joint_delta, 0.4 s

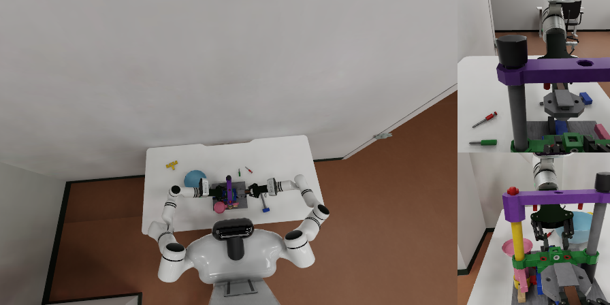R joints 24 88 55 48 132 -72 63, 289 -115 128, 2 87 -49, 100 -2 0, 14. L joints -25 -108 102 55 -98 -73 101, 294 16 127, -1 -87 -50, -100 1 0, 31. Camera 74 11 1396, 36 -2 -93, -10 -100 -1

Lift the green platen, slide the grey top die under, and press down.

R500500500500500500500486 L494486505490506511504501
